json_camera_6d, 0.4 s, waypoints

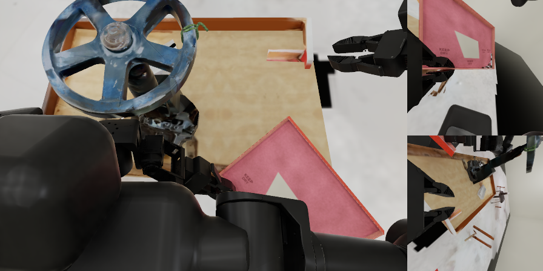R 302 -185 738, -67 -16 72, 49 -83 27, 28. L 71 151 821, 78 45 44, -63 60 50, 3. Camera 854, -7 -35 -93
{"right": {"position": [0.302, -0.185, 0.738], "rotation": [-0.554, -0.539, -0.634, 0.491, -0.827, 0.274], "gripper": 0.028}, "left": {"position": [0.071, 0.151, 0.821], "rotation": [0.036, 0.662, -0.749, -0.630, 0.597, 0.497], "gripper": 0.003}}

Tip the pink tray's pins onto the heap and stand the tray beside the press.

{"right": {"position": [0.302, -0.185, 0.738], "rotation": [-0.554, -0.539, -0.634, 0.491, -0.827, 0.274], "gripper": 0.029}, "left": {"position": [0.021, 0.124, 0.822], "rotation": [-0.050, 0.793, -0.607, -0.636, 0.443, 0.632], "gripper": 0.000}}
